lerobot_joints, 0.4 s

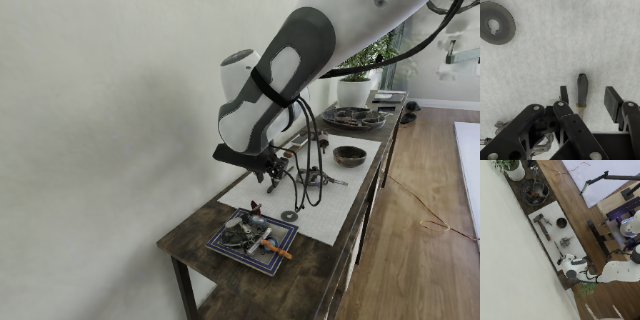R joints 38 54 -46 -100 27 138 78, 650 -91 48, -3 -30 -95, 100 -7 -1, 42. Camera 384 427 408, 50 -74 -45, -84 -53 -7
{"j1.pos": 37.6, "j2.pos": 54.2, "j3.pos": -45.7, "j4.pos": -100.3, "j5.pos": 27.4, "j6.pos": 138.2, "j7.pos": 78.1, "grip.pos": 48}

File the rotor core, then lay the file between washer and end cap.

{"j1.pos": 38.2, "j2.pos": 55.0, "j3.pos": -46.4, "j4.pos": -100.2, "j5.pos": 27.3, "j6.pos": 138.5, "j7.pos": 78.6, "grip.pos": 48}
